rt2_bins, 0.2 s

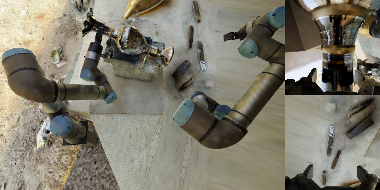R 372 -529 439, 49 0 -87, -1 100 -1, 88. L 508 204 447, 94 -27 19, 27 30 -91, 77. Camera -247 4 1142, 41 -1 -91, -7 -100 -2

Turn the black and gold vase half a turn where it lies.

0 128 128 128 128 128 128 0 120 130 126 128 128 128 0
